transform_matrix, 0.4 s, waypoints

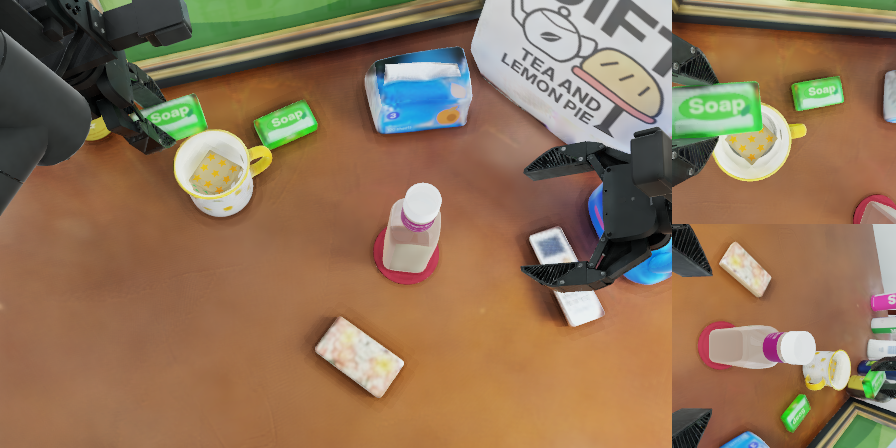R 388 -190 179, 14 75 -65, 98 -17 0, 108. L 541 212 154, 6 -26 -96, -98 -20 0, 47. Camera 158 19 878, 32 -2 -95, -6 -100 0
right matrix: 0.108 0.985 0.135 0.388 0.637 -0.173 0.752 -0.190 0.764 0.005 -0.646 0.179; gripper: 0.108
left matrix: 0.188 -0.981 0.055 0.541 -0.946 -0.196 -0.259 0.212 0.265 -0.004 -0.964 0.154; gripper: 0.047

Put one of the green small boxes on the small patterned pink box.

right matrix: 0.108 0.985 0.137 0.388 0.637 -0.174 0.751 -0.190 0.763 0.006 -0.646 0.179
left matrix: -0.272 -0.960 -0.071 0.411 -0.926 0.281 -0.251 0.105 0.261 -0.003 -0.965 0.164; gripper: 0.030
